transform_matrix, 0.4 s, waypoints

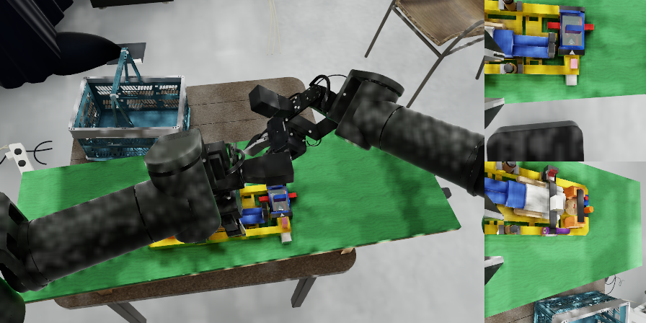R 580 -61 262, 3 67 -74, 100 -5 -1, 39. L 445 -2 275, -2 -22 -97, -100 5 1, 39. Camera 143 37 937, 54 -9 -84, -17 -99 0
right matrix: 0.043 0.999 0.032 0.580 0.742 -0.053 0.668 -0.061 0.669 -0.005 -0.743 0.262; gripper: 0.039
left matrix: -0.046 -0.999 -0.018 0.445 -0.974 0.049 -0.222 -0.002 0.223 0.007 -0.975 0.275; gripper: 0.039

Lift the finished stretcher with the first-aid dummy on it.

done
